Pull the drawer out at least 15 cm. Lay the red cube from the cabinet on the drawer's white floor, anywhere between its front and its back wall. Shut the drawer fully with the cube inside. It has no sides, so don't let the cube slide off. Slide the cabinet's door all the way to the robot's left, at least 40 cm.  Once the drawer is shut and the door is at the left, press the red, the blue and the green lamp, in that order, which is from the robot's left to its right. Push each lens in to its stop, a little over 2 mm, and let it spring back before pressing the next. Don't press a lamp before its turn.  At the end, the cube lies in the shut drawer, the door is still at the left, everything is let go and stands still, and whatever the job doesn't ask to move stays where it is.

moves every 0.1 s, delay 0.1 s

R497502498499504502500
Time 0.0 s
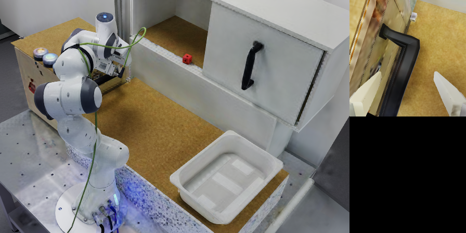C542 R441765630500594534591514462080e426699490

R494504496499507505500
R488509492498515510490
R481514487497521514490
R479518487496523515491
R480519487496521514495
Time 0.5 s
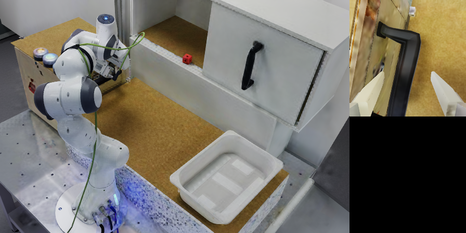C542 R438768629496594533583521449070e426699490

R485523492498515509500
R490526498499510505500
R494526503500506502500
R496525506501504502500
R498517506501502502500
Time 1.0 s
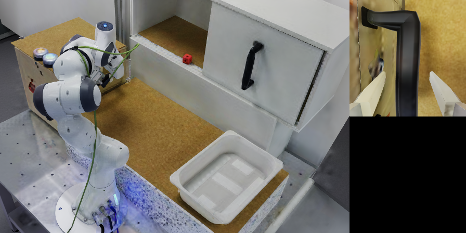C542 R433777627492595530573526437067e425699491

R499510505
R499503504
R499500504
R499499503502501501460
R499499503502501501460
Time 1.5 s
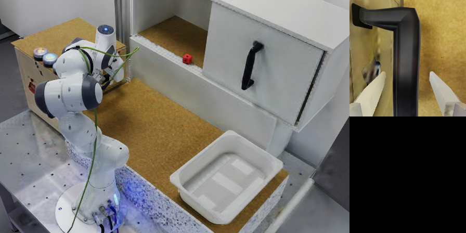C542 R433781628491595530572527436059e426699493

R499499502501501500460
R500500501501501500462
R500500501500501500462
R500500501500501500462
R504500497
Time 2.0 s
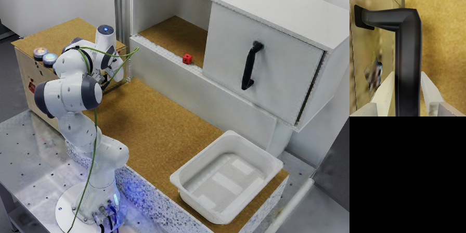C542 R433781629491595531572527436039e425699493

R508500493
R520500482
R533500471
R547500458
R557500448
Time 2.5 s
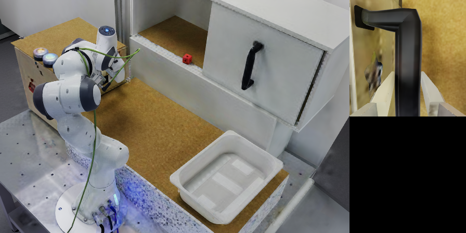C542 R436781626491595531572528436038e424700490

R562500444
R563500442
R563500443
R562500443
R559500446
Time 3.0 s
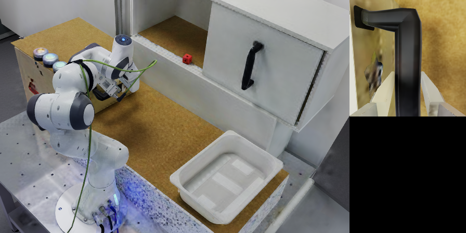C542 R454781610490594531571529436038e421705478

R556500449
R545500459
R535500468
R523500479
R515501486
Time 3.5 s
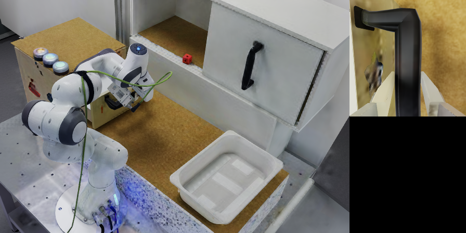C542 R469780596490594532571529435038e417709472

R511501489
R510501490
R510501490
R510501490
R509501491
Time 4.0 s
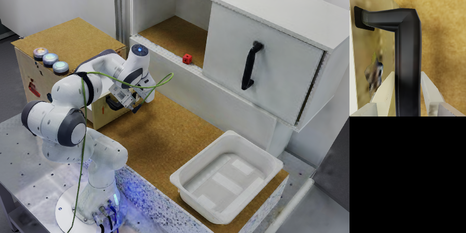C542 R470780595490594532571529435038e417710471

R507501494
R504501496
R501501499
hold
hold
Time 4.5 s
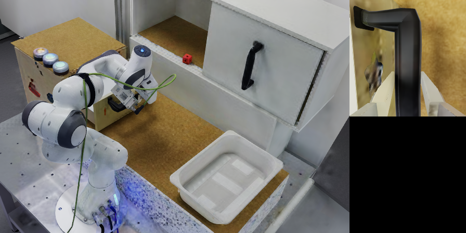C542 R472780593491594531571529435038e417710470

hold
R499501501500499499534
R499501501500499499534
R498500502500499500528
R495499504501500501509
R495499504
R495499504
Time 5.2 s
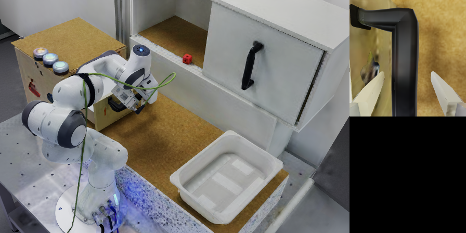C542 R473781592493595530572525436071e417710470

R496498503
R497492501502501502500
R498486499502501502500
R501469495
R504454490
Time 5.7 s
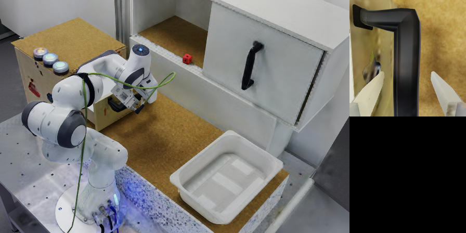C542 R473780593493595530573526436071e417710470

R513447494500500500500
R522446499499499497500
R538452514497498493500
R550458528495497490500
R561462540493495489500
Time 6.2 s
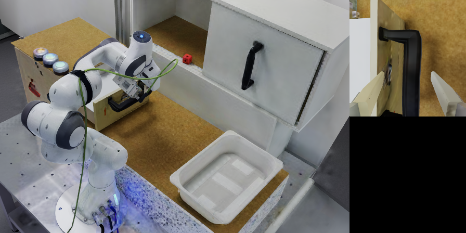C542 R478762595497594534574525438071e418709472

R569463549492495488500
R573463556492495487500
R575462559492495486500
R574461560493494486500
R574460560493494486500
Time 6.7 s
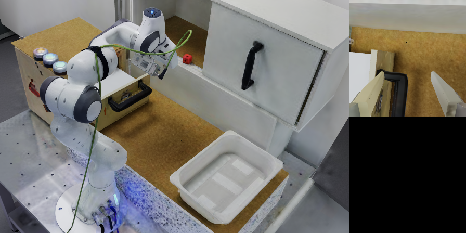C542 R499748612511595529581509441071e429699491

R569462555494495487500
R564465549494496488500
R550473536495497491500
R537479524495498493500
R524487511495499496500
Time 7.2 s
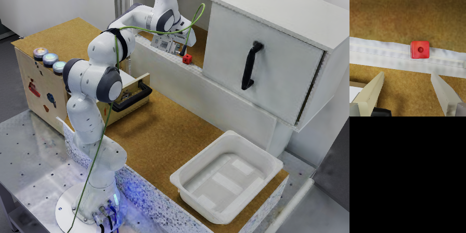C542 R519737631523593528584495446071e442695511

R515491502496499497500
R510494497496500498500
R508495494496500499500
R507496493496500499500
R507497494496500499500
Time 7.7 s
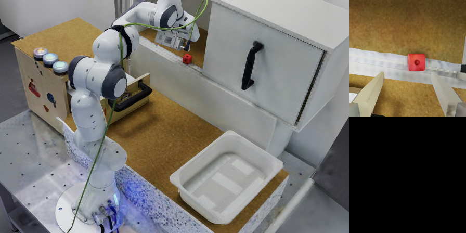C542 R522734634525593527585492447071e445695515

R506498495
R504500498
R502500500
hold
hold
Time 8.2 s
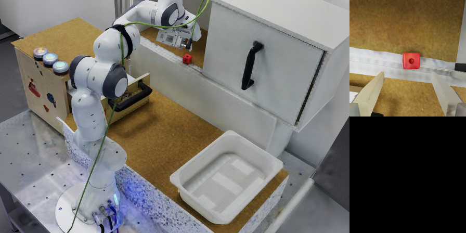C542 R524734632526594524584490447071e446696516

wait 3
R501508501
R503515502
R507528506
R511540509
R512543511
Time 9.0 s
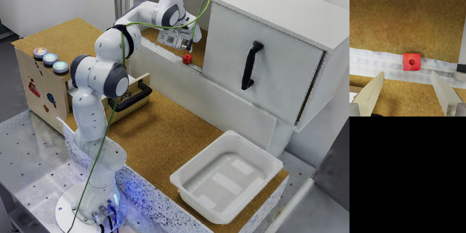C542 R525737633525594523585490448071e447696518

R512543511
R509534509
R507525507503501499500
R504514504503501498500
R502507501503501498500
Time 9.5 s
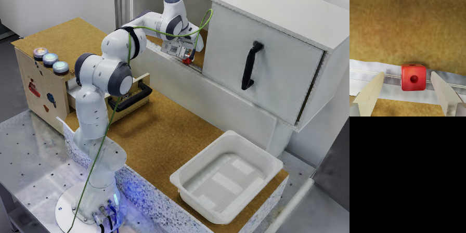C542 R529750637525594522585490448071e449696521

R500503500503501499500
R499502499503501499500
R499501499503501499460
R499502499503501499460
R499502498502501499460
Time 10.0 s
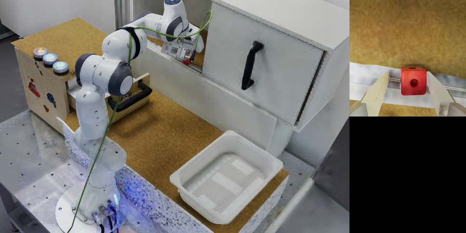C542 R529751638525594523585490448047e450696521

R498501497501501500463
R498501496501501500465
R498501497500501500465
R499501498500501500465
R498497498
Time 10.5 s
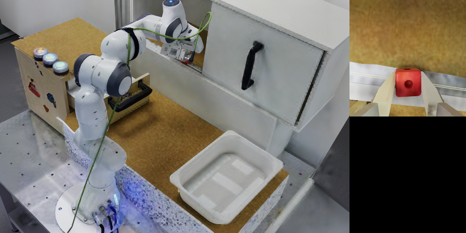C542 R529751637526593525584490447036e449696520

R497494497
R494484494
R492475492
R491473491
R492474492
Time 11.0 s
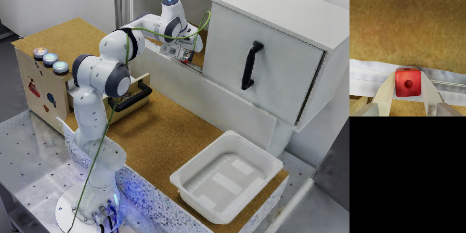C542 R528749636527593525584490447036e448696518

R494481497
R496488500
R498493503
R498495504
R498495504
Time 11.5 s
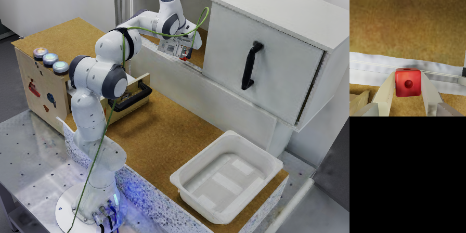C542 R527744633528593525584489446036e446695516

R498495505
R499495505
R500497506
R501499505
R502501504
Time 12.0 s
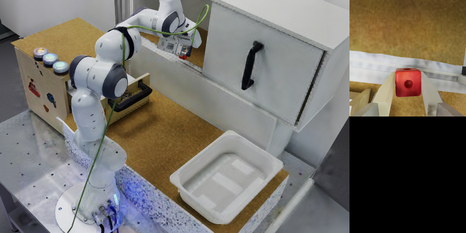C542 R526743633527593524584489447036e446696516

R502502503
hold
hold
hold
R499499498
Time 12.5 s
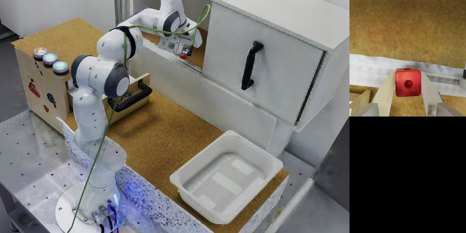C542 R527743635526593524584490447036e447696518

R499499498
R499499498
R498499498
R498499498
R498499498
R498499498
R498500498
R499500498
R499501499
R499502499
R499502499
R492503498
R486503497500501501490
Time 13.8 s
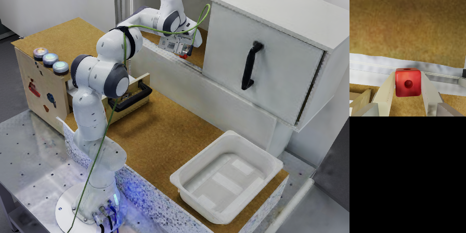C542 R526743634526593524584490447036e446696517

R466504495501503501490
R448505492502504502490
R428507488502506502490
R414509485503508502490
R407510482503509502490
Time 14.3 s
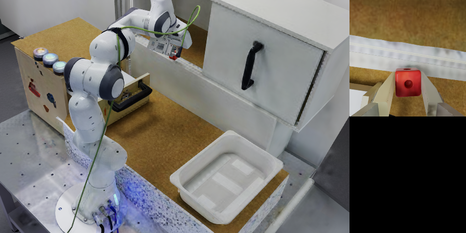C542 R511744634524594525584493446036e441695512

R406511480503509501490
R408511479503509501490
R411511479503510501490
R417515480503510501490
R422518481502510501490
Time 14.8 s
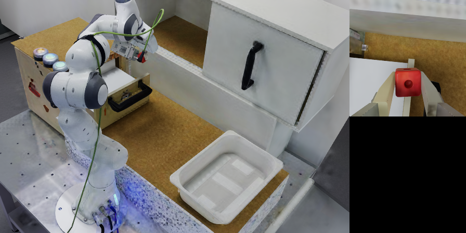C542 R475748628522594525580498440036e429697497

R437531484502508501490
R450542487502507500490
R469554490502506500490
R482561495503505499490
R492561498503504499490
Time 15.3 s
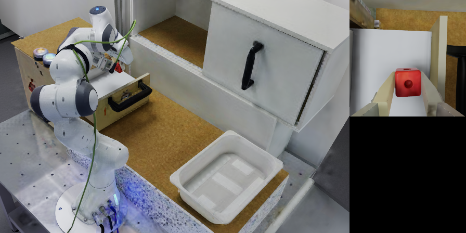C542 R451761622521595524577499436036e423701488

R495559499503504499490
R497545501503503499490
R498534504503503499490
R498523507503502499490
R498518508503502499490
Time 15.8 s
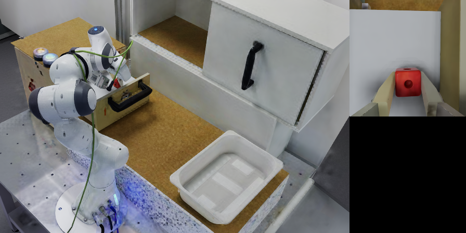C542 R450781620522595523575499434036e422701488

R498511509503502499490
R498506509503502499490
R498502510503502499490
R498500510503502499490
R498500509503502499521
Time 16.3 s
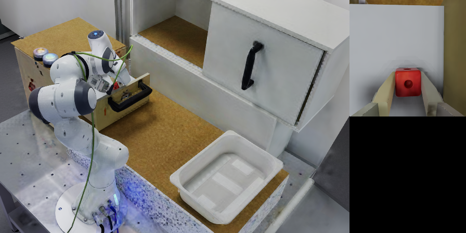C542 R450785619522595524575499434036e422701488

R499500509502502499521
R500501507502501499516
R502501506
R503500504
R502500502
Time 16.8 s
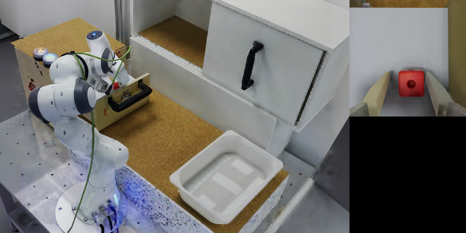C542 R449785621523594526575500433055e421701489

hold
hold
R500498500
R500498500
R500498500
R500498500
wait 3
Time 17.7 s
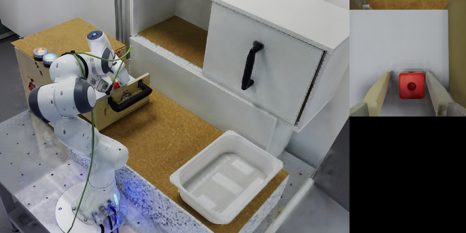C542 R449785622523594526574501433055e421701489

hold
R501493499
R501486499
R501466498
R501448497
R504434494
R507428491499499501500
R515440480499499504492
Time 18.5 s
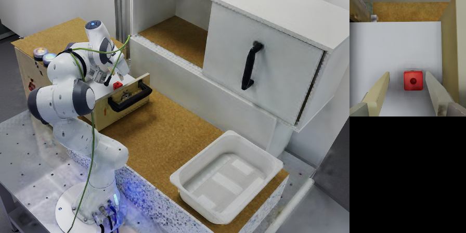C542 R449770623523593527574501432055e421702487

R522453472499498506492
R534474457500497510483
R541488445501496514486
R545498435502496517479
R547503429503495519485
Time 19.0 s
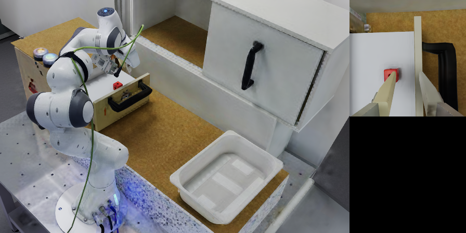C542 R463754612518595526573505431031e421705479

R543507429504495519481
R539508432505495519487
R528518446505495516492
R520527458505495513500
R507546475504496510496
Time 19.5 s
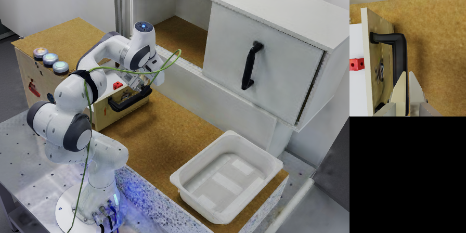C542 R484756587500596529571520432003e422710468

R498560486503496507500
R492566496503497505500
R490567502504497503500
R484552508504497503500
R480536513504498503500
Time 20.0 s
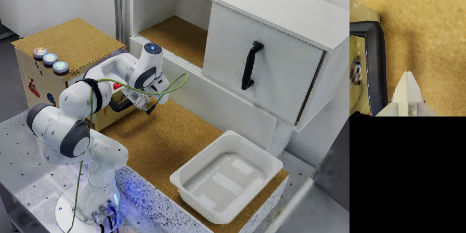C542 R486776583494596528571524433000e421712466

R476518517504498503500
R474507521504498502500
R473502523503498502500
R473501524503499503500
R468502528503500503500
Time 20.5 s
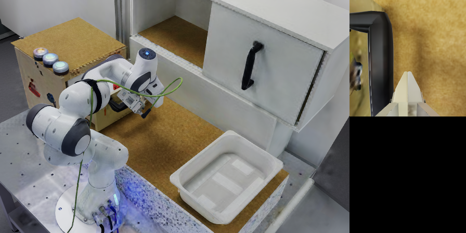C542 R480781587494595529572524435000e422711466

R464502532502500503500
R455503541502500503500
R445503550502500504500
R439503556502500505500
R436503558501500505500
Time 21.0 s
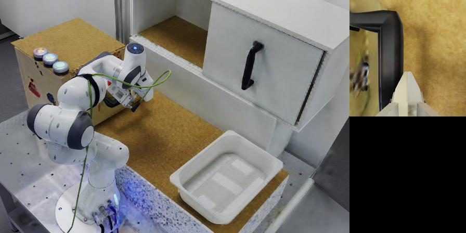C542 R468781598496595531572524435000e423709469

R436503558501500505500
R437503558500499505500
R443502552500499505500
R450502546500500505500
R460502537500500506500
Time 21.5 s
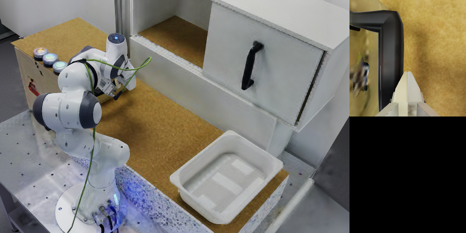C542 R448781615496595531573524436000e427703480

R467502530500500506500
R474502525501501505500
R477502521501501505500
R481501516501501504500
R485501512501500504500
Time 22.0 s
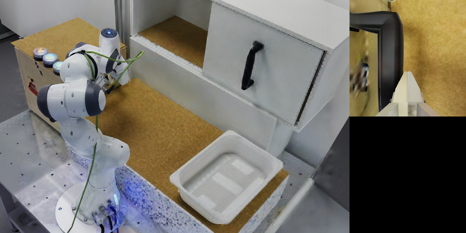C542 R440781623495595530573524436000e429700488

R488500509501500504500
R490500507501501504500
R491500506501501504500
R491500506501501504500
R491500505501500503500
